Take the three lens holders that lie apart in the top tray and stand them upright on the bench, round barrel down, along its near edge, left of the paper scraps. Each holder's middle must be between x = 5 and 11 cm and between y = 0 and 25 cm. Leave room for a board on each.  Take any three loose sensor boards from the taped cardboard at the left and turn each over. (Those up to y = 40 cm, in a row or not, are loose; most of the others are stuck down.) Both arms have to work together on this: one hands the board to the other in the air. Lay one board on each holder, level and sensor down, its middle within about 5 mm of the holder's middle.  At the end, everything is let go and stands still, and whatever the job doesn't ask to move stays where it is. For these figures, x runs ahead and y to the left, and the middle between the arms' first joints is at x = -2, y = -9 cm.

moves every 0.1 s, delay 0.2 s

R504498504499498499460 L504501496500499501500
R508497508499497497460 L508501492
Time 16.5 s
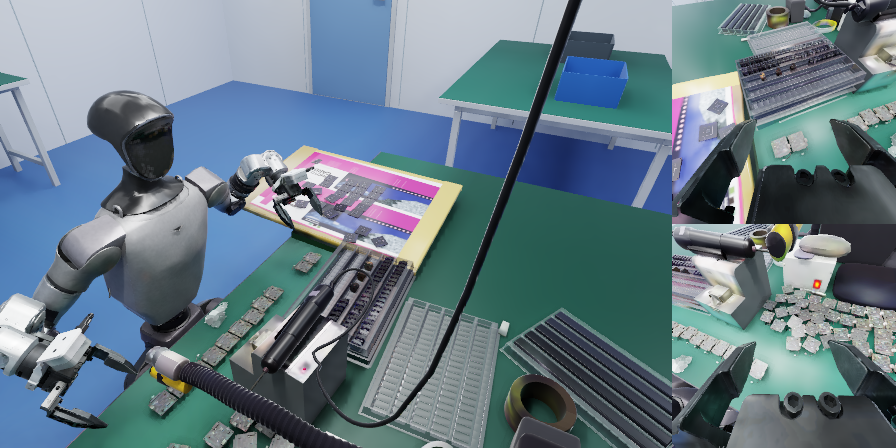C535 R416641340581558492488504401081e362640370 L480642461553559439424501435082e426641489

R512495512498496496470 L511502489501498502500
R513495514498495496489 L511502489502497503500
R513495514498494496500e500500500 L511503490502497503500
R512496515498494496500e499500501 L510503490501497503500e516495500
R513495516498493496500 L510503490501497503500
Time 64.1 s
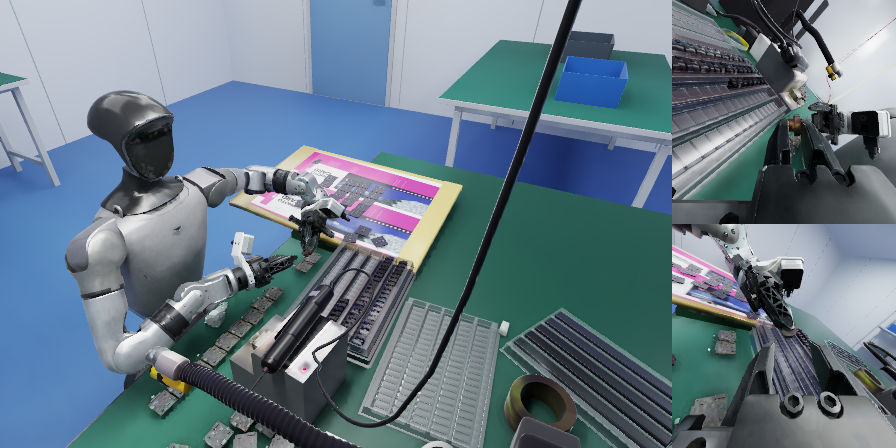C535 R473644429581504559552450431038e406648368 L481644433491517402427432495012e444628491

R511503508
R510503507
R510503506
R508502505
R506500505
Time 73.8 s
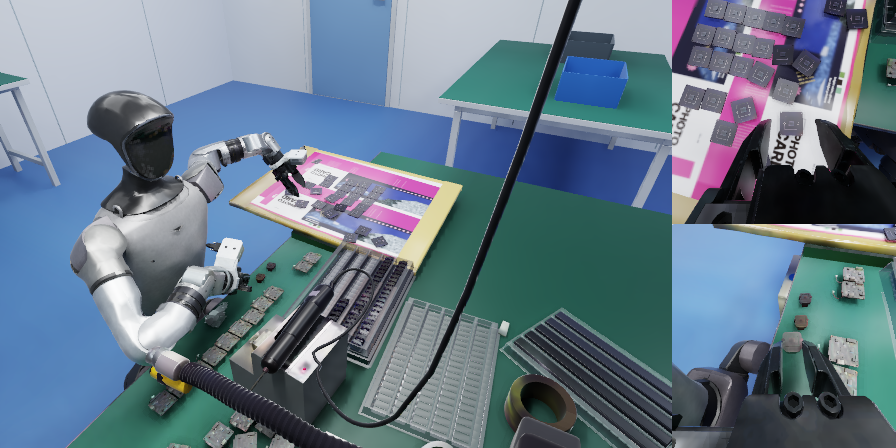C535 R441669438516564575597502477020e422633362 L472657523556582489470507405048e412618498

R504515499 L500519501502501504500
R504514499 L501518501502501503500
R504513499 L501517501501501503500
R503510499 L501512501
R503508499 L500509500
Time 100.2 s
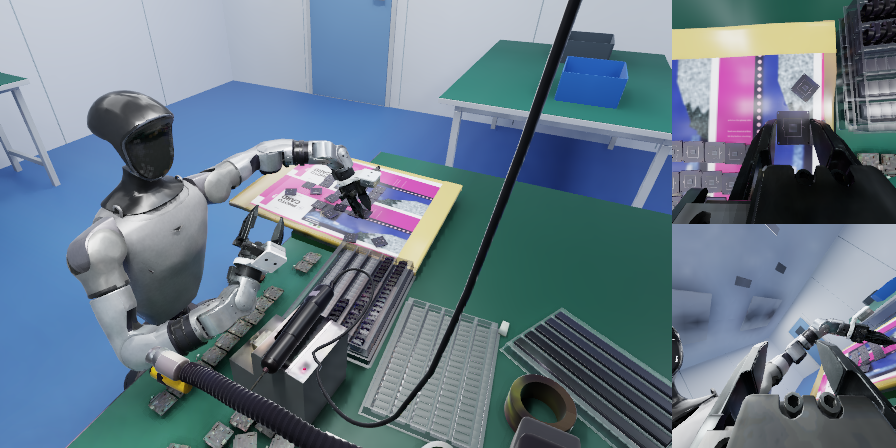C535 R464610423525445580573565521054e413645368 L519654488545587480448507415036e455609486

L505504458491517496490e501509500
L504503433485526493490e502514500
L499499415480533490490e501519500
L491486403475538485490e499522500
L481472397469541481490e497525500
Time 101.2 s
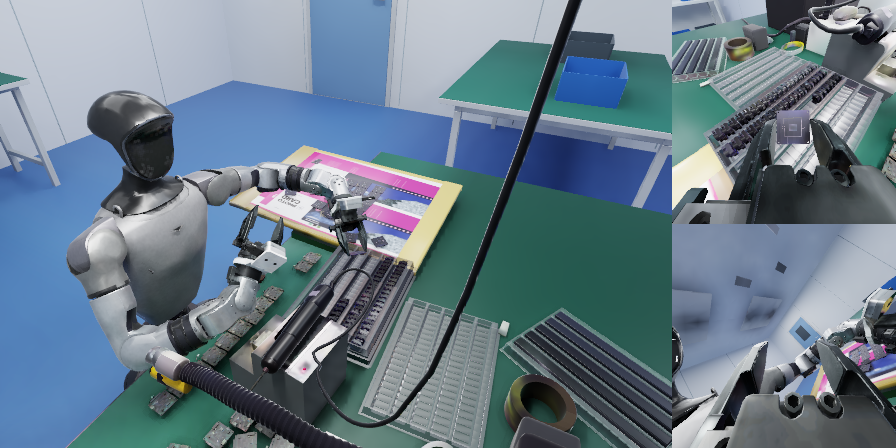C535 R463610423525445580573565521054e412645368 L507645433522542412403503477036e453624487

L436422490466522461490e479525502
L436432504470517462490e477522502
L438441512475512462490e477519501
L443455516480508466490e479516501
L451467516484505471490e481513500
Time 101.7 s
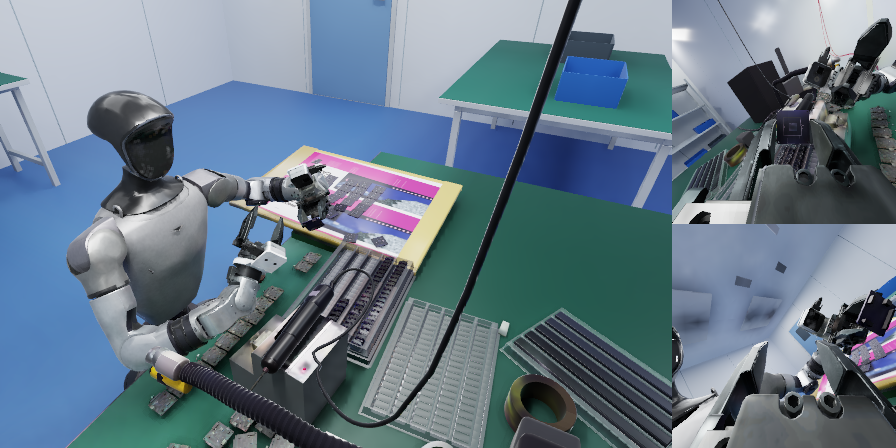C535 R463610423525445580573565521054e412645368 L482615425496491401413549499036e444635488

L461478512489504477490e485509500
L474486508493503485490e491506500
L486493504496502493490e495503500
L494497502497501498490
L497500501
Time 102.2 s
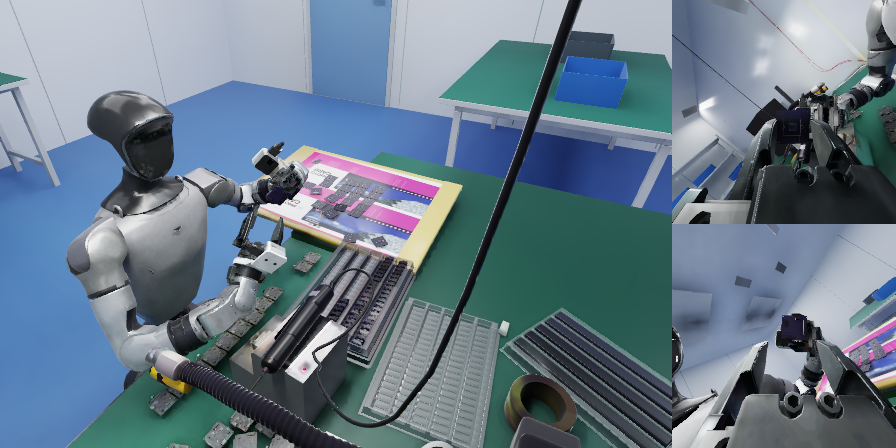C535 R463610423525445580573565522054e412645368 L466604430484477404436576493036e438639488

L498500500
L498500500
L498501500
hold
hold
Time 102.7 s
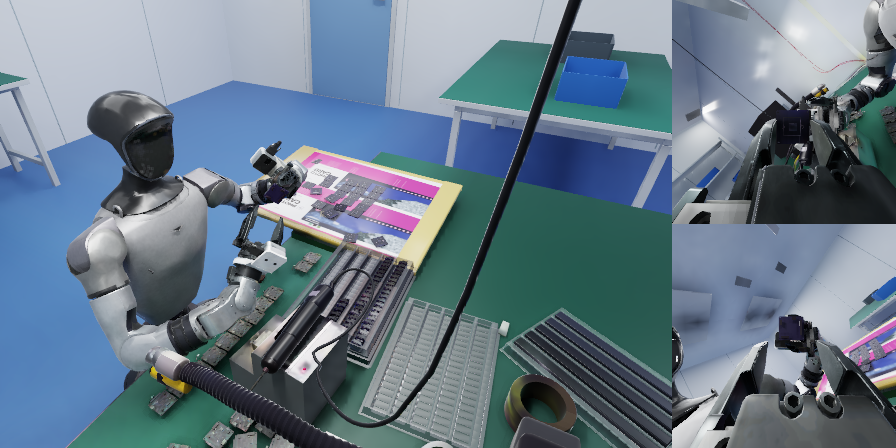C535 R463610423525445580573565522054e412645368 L465603430483476404437577492036e437640488

hold
hold
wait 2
R502497505
R503494510
R504492514501500501500
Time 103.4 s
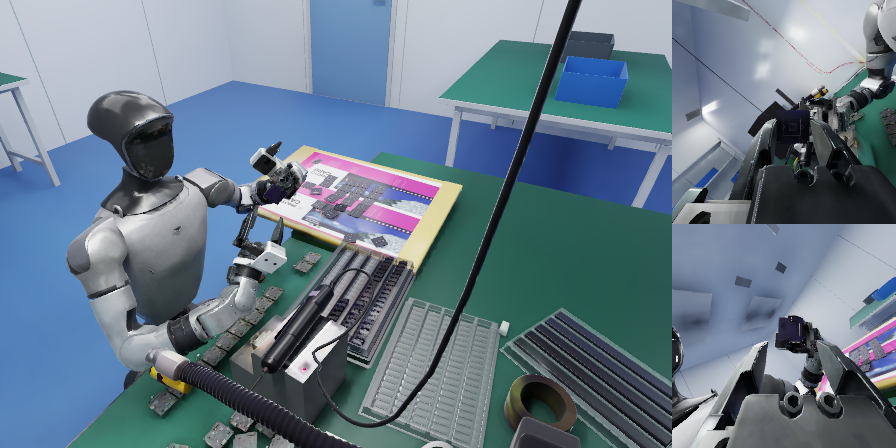C535 R463610423525445580573565521054e413645368 L464604430483475405436577491036e437640488

R505491514
R505490514
R505491514e510503518
R505493512e508504519
R505497508
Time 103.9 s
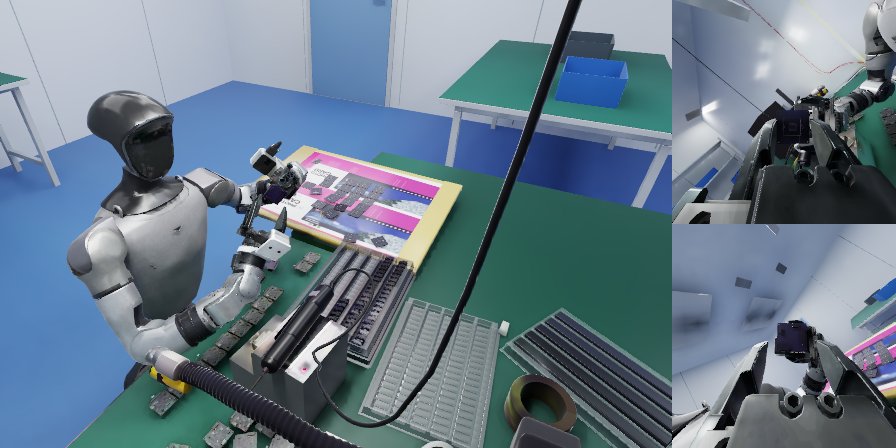C535 R465606429525444579572565523054e416646371 L464604430483475405436577491036e437640488

R505500505
R503500505
R502500504
R502501503
R502501502e501501506
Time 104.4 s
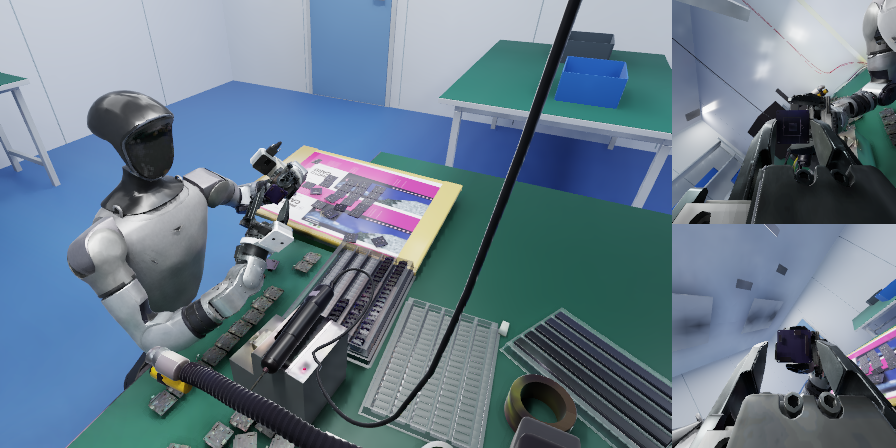C535 R466604431525444579572565523054e418646376 L464604430483475405436577491036e437640488

R501501502499500500474e501502506
R501502501499500500474
R502503501498500500485
R501501501499500500492
R500501501500500500492
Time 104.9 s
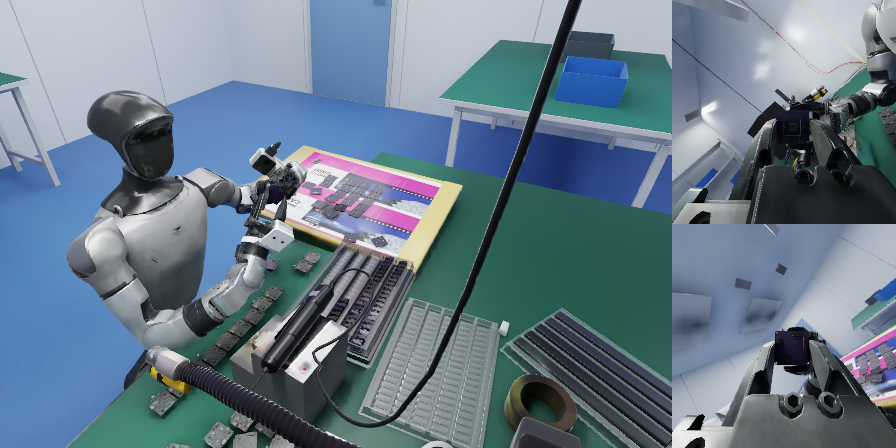C535 R466604432525444579572565523037e418647377 L464604430482475405437577492036e437640488

R500501500500500500492
L501499500500500501514
L501499500500500500514
L500499500500500500510
hold
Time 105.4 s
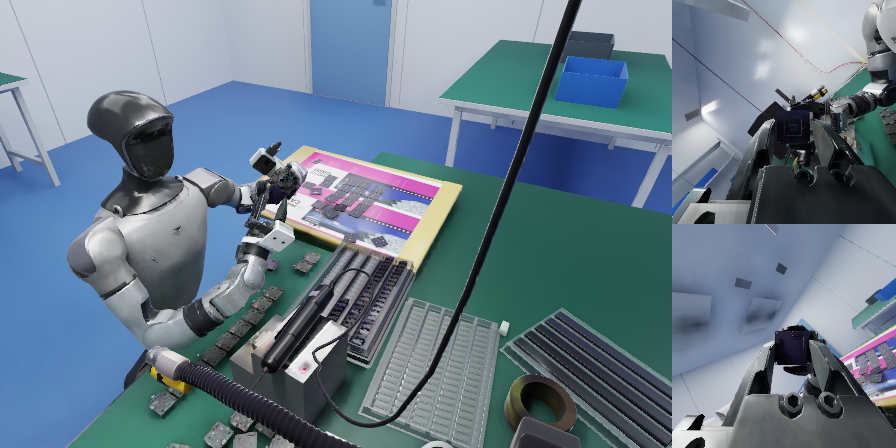C535 R466605432525445579572565522037e418647377 L464604430483475405436576491043e437640488

hold
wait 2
R500498500 L500499504
R500497500 L501498508
R500497500 L503497511
R499496500 L503497511
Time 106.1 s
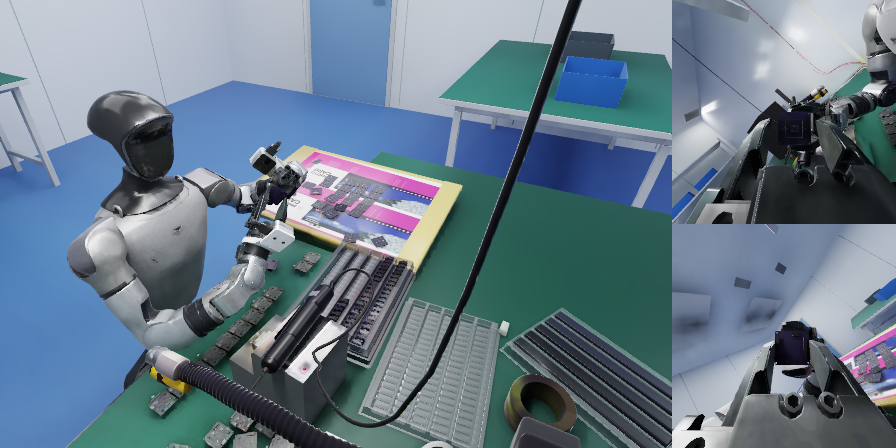C535 R467605432526445580572566522037e418647378 L464603431482476405436577492048e437640488

R499495501 L503497510
R498495501e501502508 L502497509
R498494501e501502509 L502498508
R499497500 L502498507
L502498506
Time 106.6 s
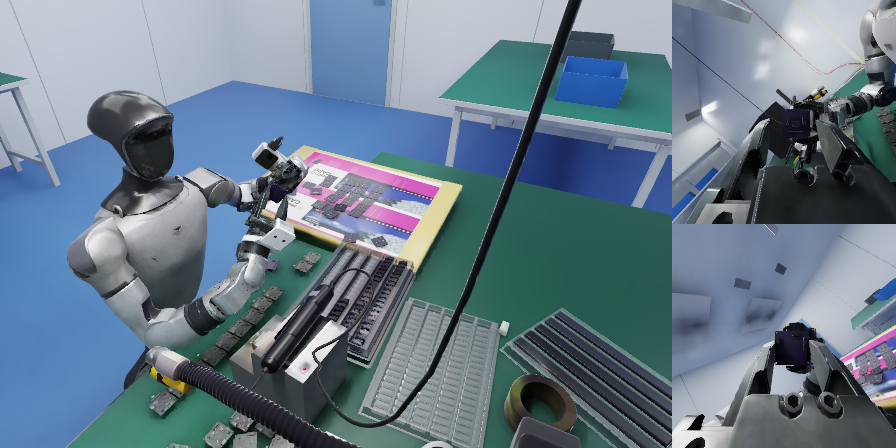C535 R467603432525444579572566523037e419647378 L465602435482475405436577492048e437639489

R499499500 L502499506
R498498501 L502499506
R498498501 L502499506e497493505
R498497501 L501499505e497492506
R499497500e501501507 L501498505
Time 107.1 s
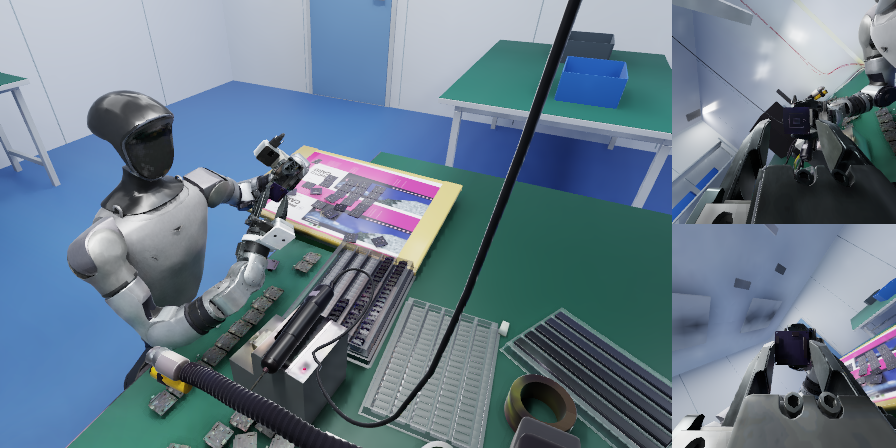C535 R467603432526445579572566522037e419647380 L466602437482475405436577492048e436638490

R499497500e501501508 L502498505
L502499505
R501502500 L501499505
R501500500 L501498505
L501498505
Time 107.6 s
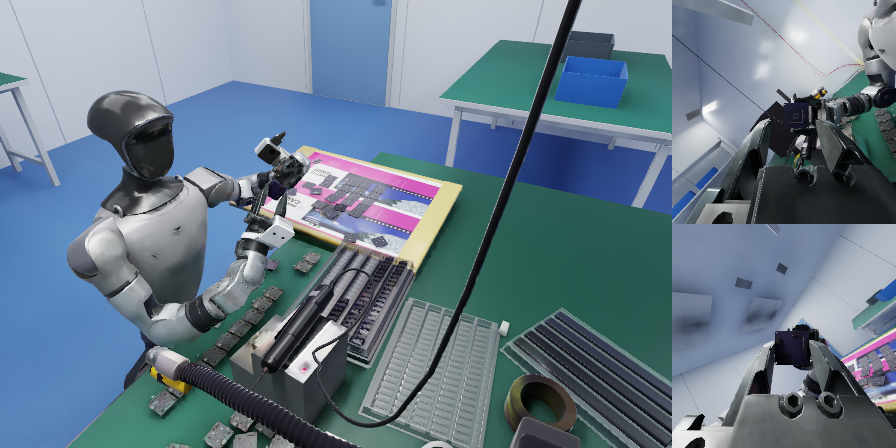C535 R466602432525445579572565523037e419647382 L466601439482475405436576492048e436636491

R500499500 L502498505
L502499504e498494504
L501500503e498494504
hold
R499498500
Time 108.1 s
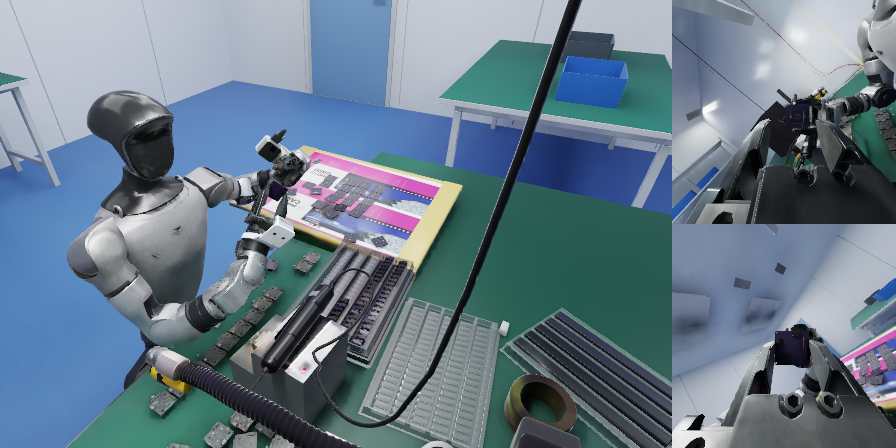C535 R467602432526445580572566522037e419647382 L466601441482476405436577492048e436635492

hold
hold
hold
hold
hold
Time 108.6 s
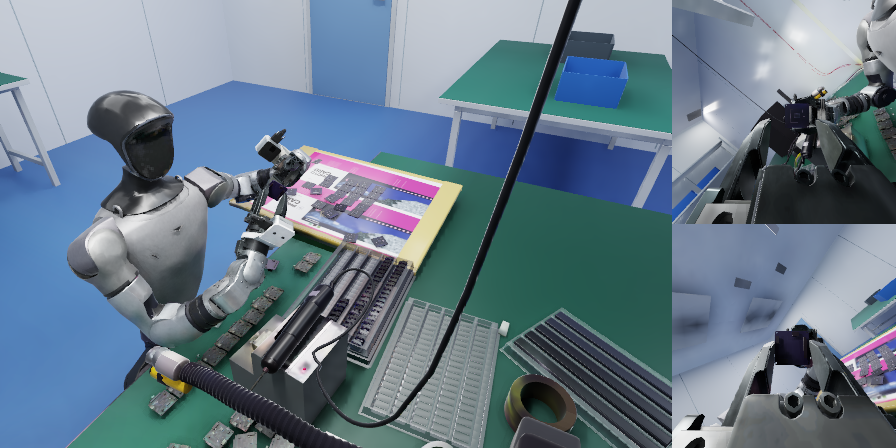C535 R467602432526445580572566522037e419647382 L466601441482475405436577492048e435634492

L502499500500499502500e500499501
L508497500499498506500e500497502
L516495500499496512500e500494503
L525495500498494519500e501490504
L534497501498491526500e500488506
L544501502498487531500e500485506
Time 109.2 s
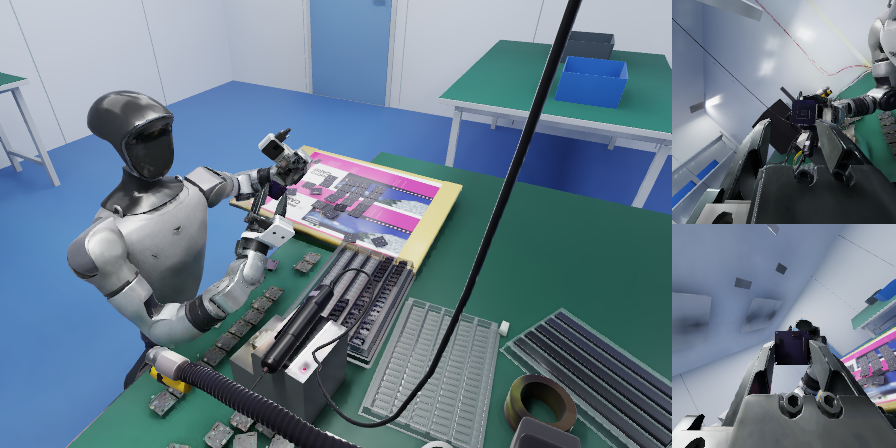C535 R466602432525445579572565522037e419647382 L470599441488473404430570488048e435632493

L552507503500483535500e501483506
L558517505502480537500e502481506
L561528509504476539500e503480505
L561540515506473540500e504479504
L557551521510471540500e504479503
